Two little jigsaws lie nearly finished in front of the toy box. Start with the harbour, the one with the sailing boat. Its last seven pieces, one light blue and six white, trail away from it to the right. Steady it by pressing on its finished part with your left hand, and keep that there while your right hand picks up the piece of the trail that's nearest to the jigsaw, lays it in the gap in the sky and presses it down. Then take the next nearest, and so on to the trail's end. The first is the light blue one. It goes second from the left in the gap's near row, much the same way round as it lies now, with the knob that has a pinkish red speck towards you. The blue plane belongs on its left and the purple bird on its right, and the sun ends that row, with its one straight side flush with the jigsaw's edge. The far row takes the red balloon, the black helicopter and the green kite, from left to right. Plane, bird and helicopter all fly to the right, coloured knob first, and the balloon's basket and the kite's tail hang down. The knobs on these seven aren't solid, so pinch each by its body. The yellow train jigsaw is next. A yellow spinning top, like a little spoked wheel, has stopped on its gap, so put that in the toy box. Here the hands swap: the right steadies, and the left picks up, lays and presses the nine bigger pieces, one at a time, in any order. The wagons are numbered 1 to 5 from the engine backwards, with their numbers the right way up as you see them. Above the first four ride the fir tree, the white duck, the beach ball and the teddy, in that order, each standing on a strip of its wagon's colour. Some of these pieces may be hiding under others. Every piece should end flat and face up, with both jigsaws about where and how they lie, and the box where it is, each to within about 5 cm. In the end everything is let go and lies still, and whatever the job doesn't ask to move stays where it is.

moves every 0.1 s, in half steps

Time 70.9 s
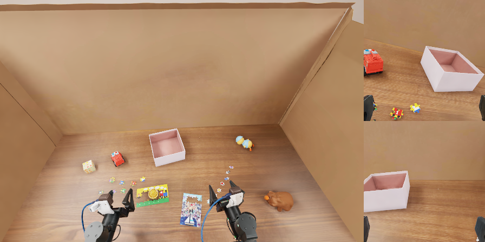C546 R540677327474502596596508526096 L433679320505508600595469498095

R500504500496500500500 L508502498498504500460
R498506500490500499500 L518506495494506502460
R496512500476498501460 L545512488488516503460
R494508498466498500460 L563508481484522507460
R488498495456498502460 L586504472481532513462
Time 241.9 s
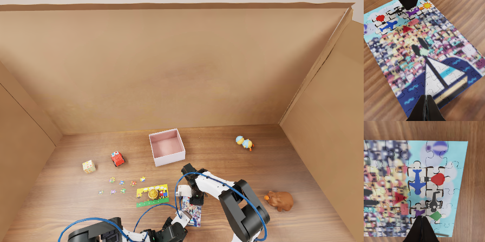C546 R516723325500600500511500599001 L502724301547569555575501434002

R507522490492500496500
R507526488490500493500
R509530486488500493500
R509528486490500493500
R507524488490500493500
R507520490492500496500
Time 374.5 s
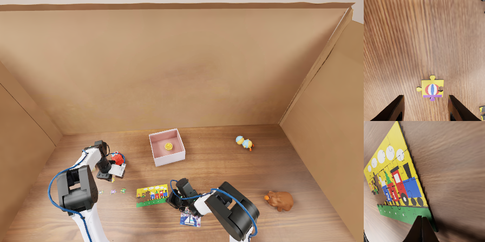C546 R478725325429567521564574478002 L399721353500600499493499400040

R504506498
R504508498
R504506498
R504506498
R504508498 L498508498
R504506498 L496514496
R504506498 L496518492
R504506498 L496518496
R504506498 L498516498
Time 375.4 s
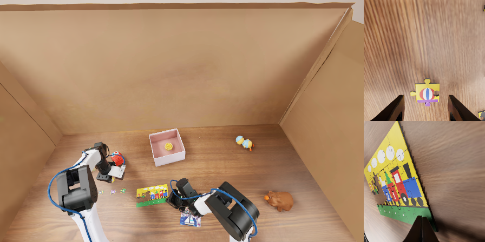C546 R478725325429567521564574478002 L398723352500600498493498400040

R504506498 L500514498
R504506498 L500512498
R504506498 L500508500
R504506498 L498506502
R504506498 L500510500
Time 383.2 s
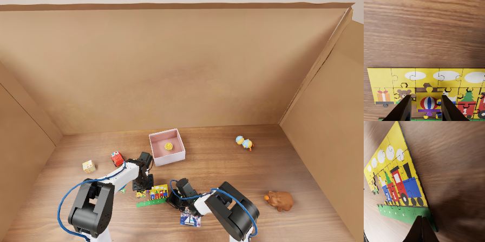C546 R478725325429567521564574478002 L451720337503600502598497520028

R504506498 L499534474492500506500
R504506498 L497534472490500505500
R504506498 L495534472490500505500
R504506498 L495532474490500505500
R504506498 L495532474490500505500
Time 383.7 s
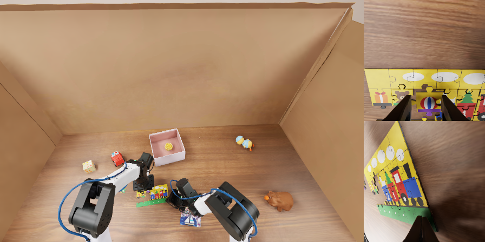C546 R478725325429567521564574478002 L451721337502600503598498520028

R504506498 L495532472490500503500
R504506498 L495530474490500503500
R504506498 L495524478490500503500
R504506498 L499512490
R504506498 L498504494
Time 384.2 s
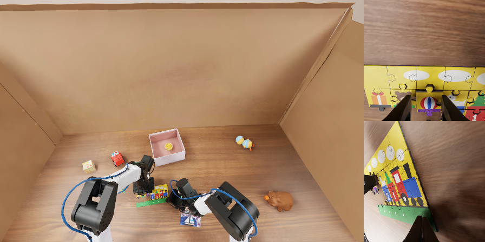C546 R478725325429567521564574478002 L451724335500600498598500520027

R504506498 L498502496
R504506498 L498502496
R504506498
R504506498
R504506498
R504506498
R504506498
R504506498 L498490504500500498500
R504506498 L498480508498500496500
R504508498 L495470510500500492500
R504508498 L495458518505500490500
R504506498 L497460524507500488500
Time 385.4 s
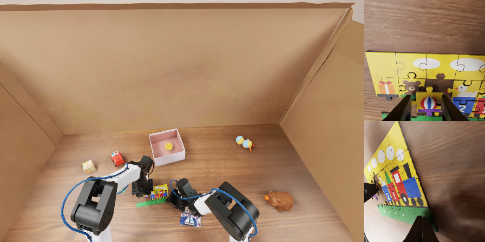C546 R478725325429567521564574478002 L449724331499600493598502520027

R506508498 L501464526511502489500
R504506498 L509472528513502491500
R504506498 L511480527512502493500
R504506498 L511486523512502495500
R504506498 L513490523512502497500
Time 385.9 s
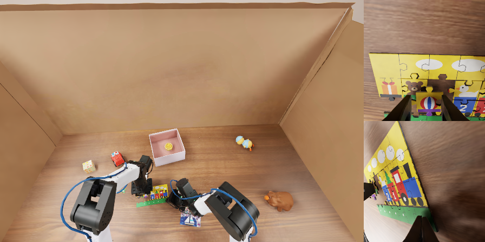C546 R478725325429567521564574478002 L449724332500600493598501520027

R504506498 L513494519510500497500
R504506498 L511498513508500498500
R504506498 L510500509506500498500
R504506498 L508502506
R504506498 L506502506
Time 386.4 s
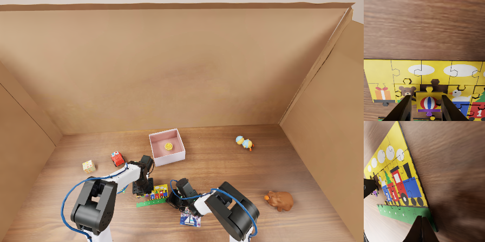C546 R478725325429567521564574478002 L450724333501600496598500520027

R504506498 L506502506506500500500
R504506498 L506502504
R504506498 L504500504
R504506498 L504498508
R504506498 L504498508
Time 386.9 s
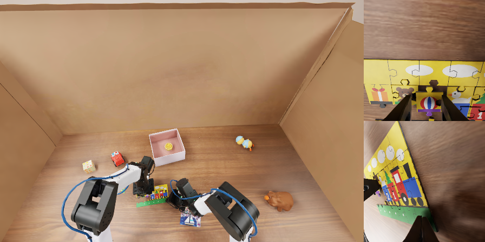C546 R478725325429567521564574478002 L451725333500600496598501520027

R504506498 L504498508
R504506498 L502498506
R504506498 L502496504
R504506498 L500496502
R504506498 L500496502
R504506498 L500496502
R504506498 L500498502
R504506498
R504508498
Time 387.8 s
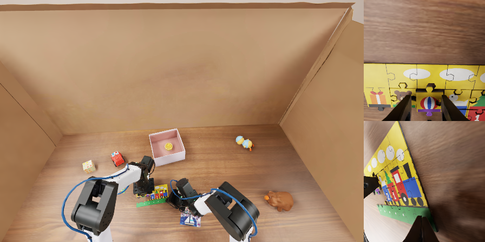C546 R478725325429567521564574478002 L451725334500600498598500520027

R504506498
R504506498
R504506498 L500486506500500498500
R504506498 L497476510498500496500
R504506498 L493466512498500494500
R504506498 L495456518503502490500
R504506498 L495462520505500490500
R504506498 L499468516507500490500
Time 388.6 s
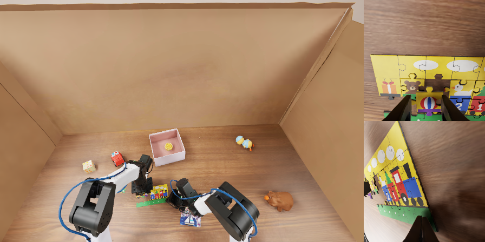C546 R478725325429567521564574478002 L449722333500600495598501520027

R504506498 L505484514506502492500
R504506498 L507494512504502494500
R504506498 L508502506502502498500
R504506498 L510508507
R504506498 L508510502
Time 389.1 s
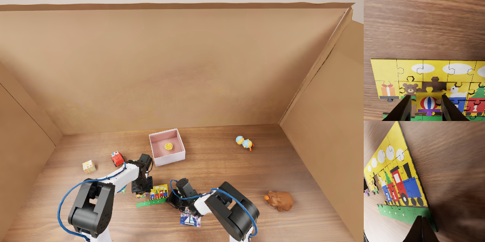C546 R478725325429567521564574478002 L450722334501600498598499520027

R504506498 L508514498498500500500
R504506498 L508518494
R504506498 L506518494
R504506498 L504520492496500502500
R504506498 L502520492
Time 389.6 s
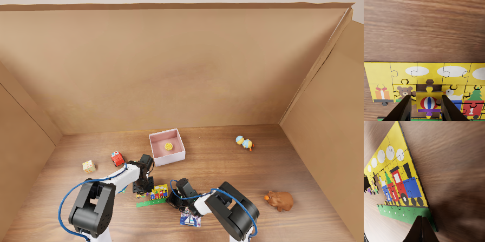C546 R478725325429567521564574478002 L451722335501600500598499520027

R504506498 L502518492
R504506498 L500516494
R504506498 L500516494
R504506498 L500516494
R504506498 L500516494
R504506498 L500512496
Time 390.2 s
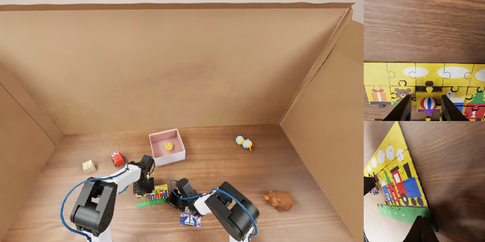C546 R478725325429567521564574478002 L451724334501600498598500520027

R504506498 L500506498
R504506498
R504506498
R504506498
R504506498
R504506498
R504506498
R504506498
R504506498
R504506498 L500500500500500500507
R504506498 L500500500500500500507
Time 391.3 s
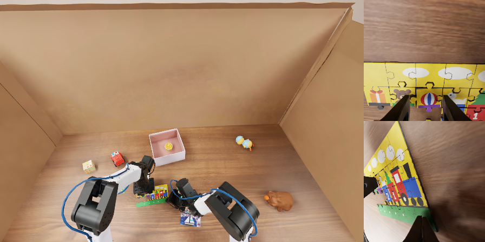C546 R478725325429567521564574478002 L451725334500600497598500520032

R504508498
R504506498
R504506498 L500494502502500500500
R504506498 L502488504506500500500
R504506498 L502488504
R504506498 L500488504
R504506498 L500488502
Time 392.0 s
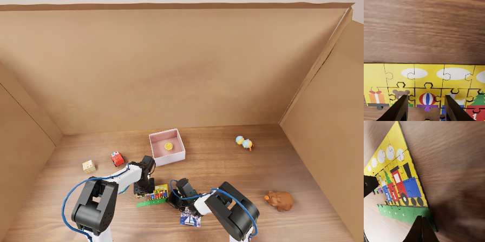C546 R478725325429567521564574478002 L451725334500600498598501520034

R504506498 L500488502
R504506498 L500488502
R504506498 L500488502
R504506498 L500488502
R504508498 L500490504
R504506498 L500494504
R504506498
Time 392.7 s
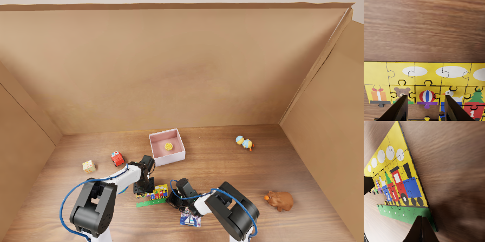C546 R478725325429567521564574478002 L451723334500600500598500520034

R504506498
R504508498
R504506498
R504506498 L500498500500500500472
R504506498 L500498500500500500472
R504506498 L500500500500500500489
R504506498
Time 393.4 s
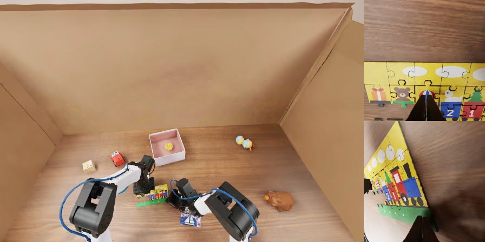C546 R478725325429567521564574478002 L451723334500600500598500520003

R504506498
R504506498
R504506498 L502504498
R504506498 L504510498498502500500
R504506498 L504512496496502500500
R504506498 L502516492494502502500
R504506498 L502520492492502502500
R504506498 L503522490492502502500
R504506498 L501526488490502501500
R504506498 L501530486488502501500
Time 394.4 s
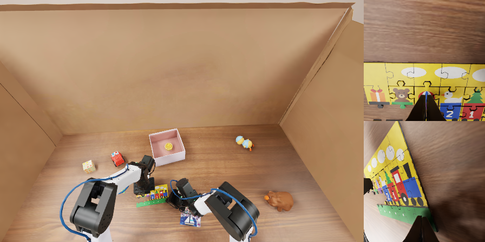C546 R478725325429567521564574478002 L451724334500600500598500520003

R504506498 L501530486488502501500
R504506498 L501526488490502501500
R504506498 L501522490492502502500
R504506498 L501520490492502502500
R504506498 L501520490492502502500
R504506498 L501520490492502502500
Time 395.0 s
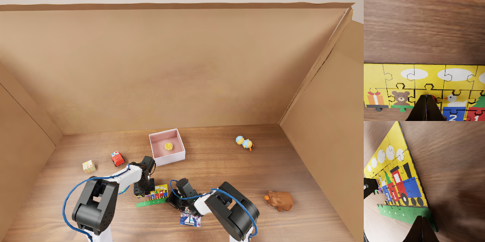C546 R478725325429567521564574478002 L451725334500600498598501520003

R504508498 L504498500500502498500
R504506498 L506480508506502496500
R504506498 L505474510508500496500
R504506498 L507468512512500497500
R504506498 L507468512510500497500
R504506498 L505470510510502497500
R504506498 L503476510508500496500
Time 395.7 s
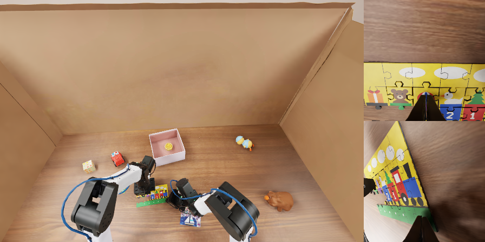C546 R478725325429567521564574478002 L452724334500600499598500519003

R504506498 L503476510508500496500
R504506498 L504478508508500496500
R504506498 L504476508508500496500
R504506498 L502482508506500498500
R504508498 L502492504
R504506498
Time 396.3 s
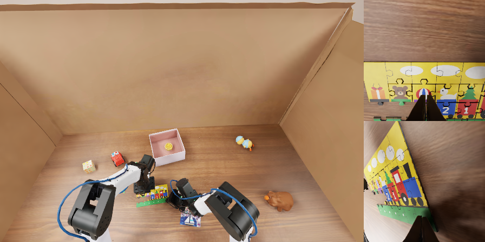C546 R478725325429567521564574478002 L452722335501600502598499519003

R504506498
R504506498
R504506498
R504508498
R504506498 L496488502
R504506498 L492478502
R504506498 L466466506500502500540
R504508498 L443456515502504500540
R504506498 L441462521504504498522
R506506498 L435470521504506498500
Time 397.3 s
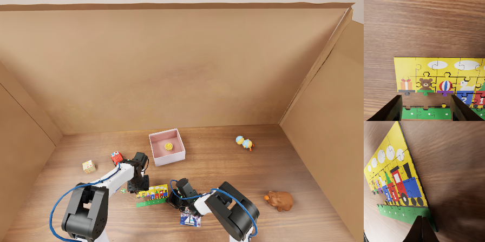C546 R478725325429567521564574478002 L445717335500600501598500520044

R504506498 L427478516502508500500
R504506498 L413478515502506500500
R504506498 L437480515504506500500
R504506498 L437484515504508500500
R504506498 L429486514502508500500
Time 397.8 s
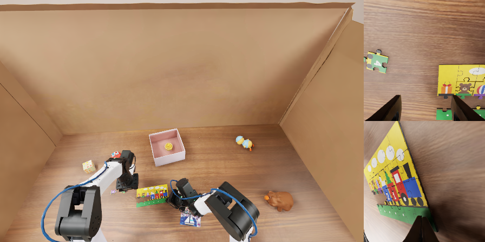C546 R478725325429567521564574478002 L431715336500600500598500518045

R504506498 L411488513
R504506498 L435492513
R504506498 L437502509498508500500
R504506498 L434510505496508500500
R504506498 L424514504496506500500
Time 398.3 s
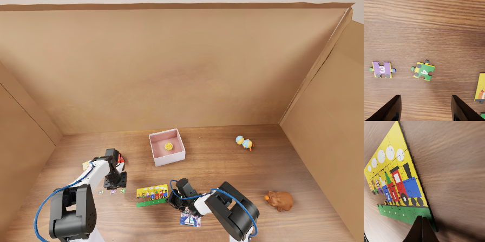C546 R478725325429567521564574478002 L417713337500600501598500517045

R504508498 L438518501494508498500
R504506498 L450522501494508498500
R504506498 L458524502496508498500
R504506498 L464526498496506498500
R506506498 L468524500496506500500
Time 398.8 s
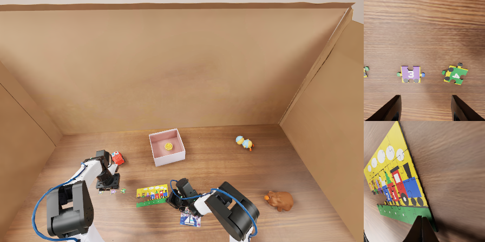C546 R478725325429567521564574478002 L408716336500600499599500514045

R504506498 L472522501
R504506498 L474522501
R504506498 L478524501
R504506498 L482528499
R504506498 L484532495
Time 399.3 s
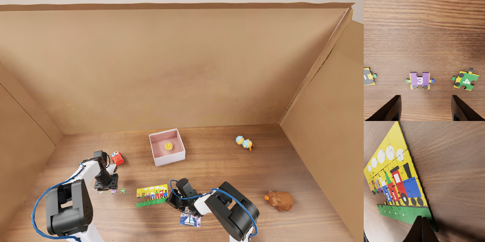C546 R478725325429567521564574478002 L406717337500600501599500512045

R504506498 L489530489494498498500
R504506498 L491528485492498498500
R504506498 L495526486492498498500
R504506498 L495526486492498498500
R504506498 L495526486492498498500
R504506498 L495526486492498498500
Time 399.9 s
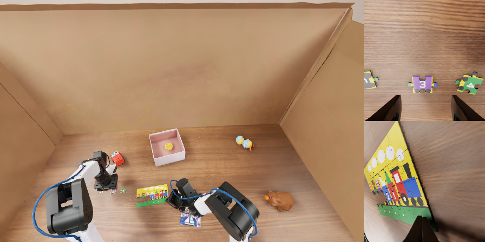C546 R478725325429567521564574478002 L405719337500600500599500513045

R504506498 L495522488494498498500
R504506498 L496510494
R504506498 L498504498
R504506498
R504506498
R506506498
R504506498
R504506498
R504506498 L500510500
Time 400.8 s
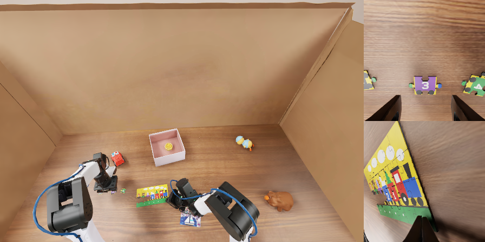C546 R478725325429567521564574478002 L404721335500600498599500513045

R504506498 L498516500
R504506498 L500518496
R504506498 L500514496498502500500
R504506498 L500512498
R504506498 L500510500
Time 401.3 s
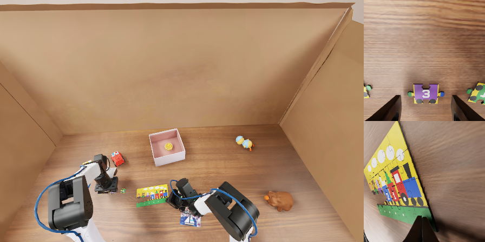C546 R478725325429567521564574478002 L404724335501600498599500513045

R504506498 L500508500
R504506498 L500506500
R504506498 L500504500
R504506498 L500506498
R504506498 L500510498
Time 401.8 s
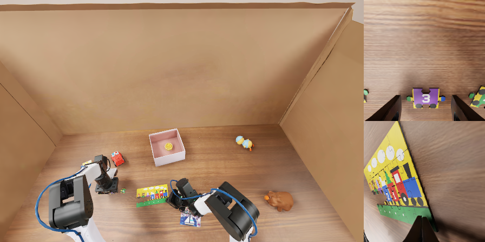C546 R478725325429567521564574478002 L404726335501600498599500513045

R504506498 L500508498
R504506498 L500504498
R506506498 L500504498
R504506498 L500504498
R504506498 L500504498
R504506498 L500504498
R504506498 L500504498
R504508498 L500504498
R504506498 L500504498
R506506498 L500504498
R506506498 L500504498
R504506498 L500504498
R504506498 L500504498
R504506498 L500504498498500498487
R504508498 L500504498498500498487
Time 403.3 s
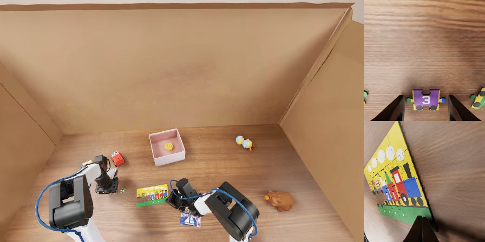C546 R478725325429567521564574478002 L404726335501600498599500513037

R506508498 L500504498498500498493
R506508498 L502504498
R504506498 L500504498
R504506498 L500504498
R504506498 L498490502502500502500
R504506498 L498478508506500502500
R504506498 L508466506506498502500
R504506498 L518452505506498500500
R504506498 L544444504508494500500
R504506498 L566436507512490501500
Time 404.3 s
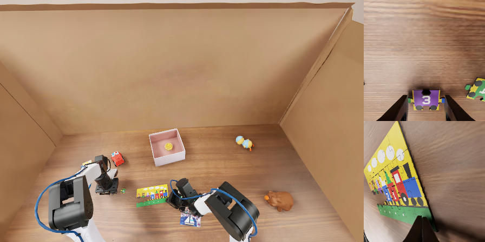C546 R478725325429567521564574478002 L407724334501600497599499513033

R504508498 L582438508512490499500
R504506498 L588450499508488496500
R506508498 L592458495506488494500
R504506498 L594462493504488494500
R506506498 L596464493506488494500
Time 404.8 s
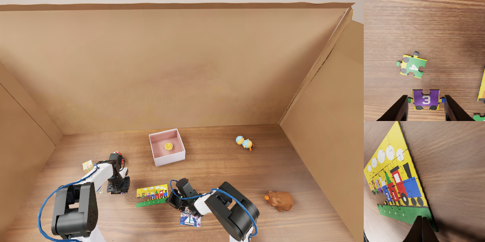C546 R478725325429567521564574478002 L423719333502600496599499515033

R504506498 L596466493506488494500
R504506498 L595468491504490492500
R504506498 L595470491504490492500
R504506498 L587472491504490494500
R504506498 L579474490504490494500
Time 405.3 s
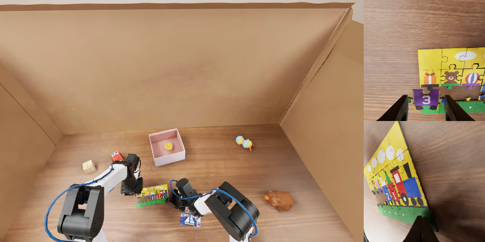C546 R478725325429567521564574478002 L440718331504600495599497516033

R504508498 L563474491504492494500
R504506498 L552476493504494494500
R506508498 L546478492504496496500
R506506498 L540480494504498496500
R504506498 L532486496506498496500
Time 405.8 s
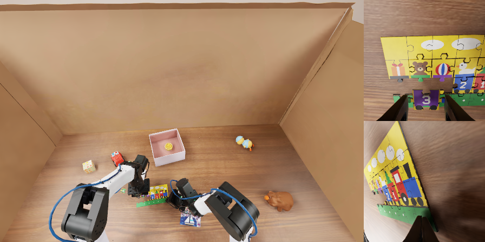C546 R478725325429567521564574478002 L448718329504600494599497517033

R504506498 L524492497506498498500
R504506498 L520496495
R504506498 L518494501506498500500
R504506498 L516496501506498500500
R504506498 L516498501506498500500
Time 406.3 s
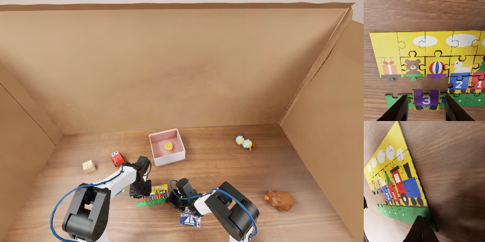C546 R478725325429567521564574478002 L450720328504600494598497517033

R504506498 L514498499
R504506498 L512496499
R504506498 L510494501
R504506498 L510494501
R504506498 L510492501
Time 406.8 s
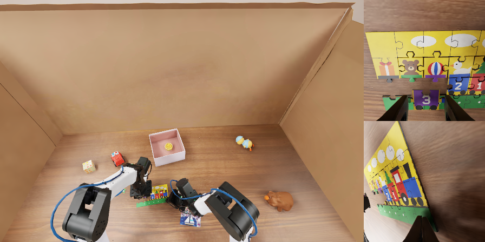C546 R478725325429567521564574478002 L450720328504600495598497518033

R504506498 L510492501
R504506498 L508492500
R504508498 L504492502
R506506498 L502492502
R506506498 L502492504
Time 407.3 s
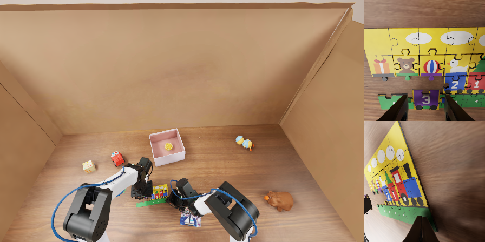C546 R478725325429567521564574478002 L451721328504600495598497518033

R504506498 L502492504
R504506498 L500492504
R504506498 L500494504
R504506498
R504506498
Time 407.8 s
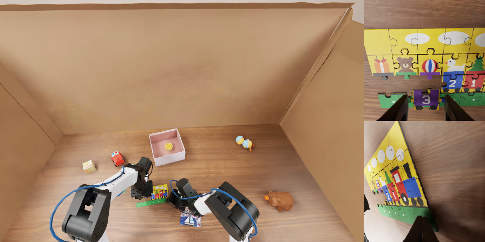C546 R478725325429567521564574478002 L452720328504600496598496518033

R504506498
R504506498 L500506500502500502500
R504506498 L502512498502500504500
R506506498 L502516494
R504506498 L502518494498500506500
R504508498 L502520494
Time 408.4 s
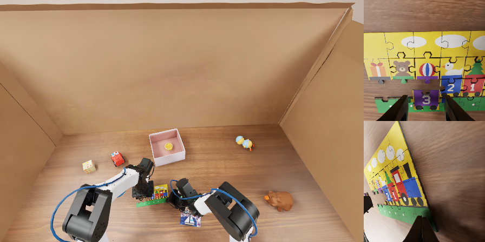C546 R478725325429567521564574478002 L452721329503600498598497517033

R504506498 L502522494
R504506498 L501524490496498506500
R504506498 L499526488496498506500
R504506498 L499526488494498506500
R506506498 L497522490494498504500
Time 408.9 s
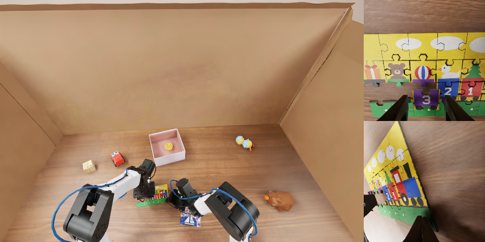C546 R478725325429567521564574478002 L453722329501600501598498517033

R506508498 L497522490492498504500
R504506498 L497522490492500504500
R504506498 L497522490492500504500
R506506498 L497520490492500502500
R504506498 L497518490492500502500
